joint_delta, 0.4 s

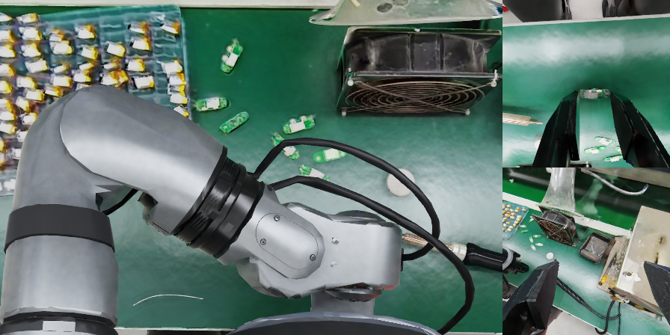R joints 39 -62 -97 -34 70 80 54, 165 -277 265, 72 34 -61, 39 -92 -5, 80. L joints -85 18 -103 -26 19 27 -71, 132 -28 13, 0 1 -100, 4 100 1, 29. Camera 109 39 753, 14 1 -99, 3 -100 0

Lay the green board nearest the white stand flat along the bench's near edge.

L500500499499500503500515
